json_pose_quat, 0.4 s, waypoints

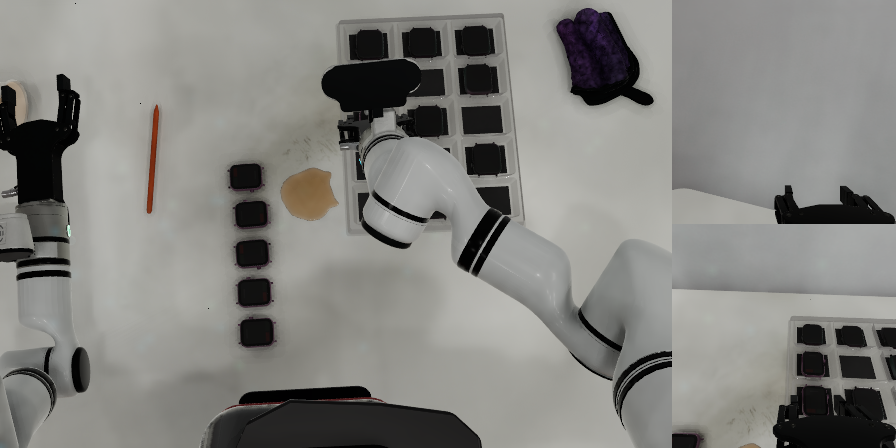R 457 -76 55, 53 2 -85, 4 -100 1, 45. L 484 317 141, 100 7 -1, 7 -98 19, 62. Camera 96 -9 1033, 23 -1 -97, -6 -100 0
{"right": {"position": [0.457, -0.076, 0.055], "rotation": [0.002, -0.961, -0.021, -0.274], "gripper": 0.045}, "left": {"position": [0.484, 0.317, 0.141], "rotation": [0.042, 0.706, 0.090, 0.701], "gripper": 0.062}}

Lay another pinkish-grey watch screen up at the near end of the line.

{"right": {"position": [0.464, -0.084, 0.051], "rotation": [-0.005, -0.961, 0.007, -0.276], "gripper": 0.044}}
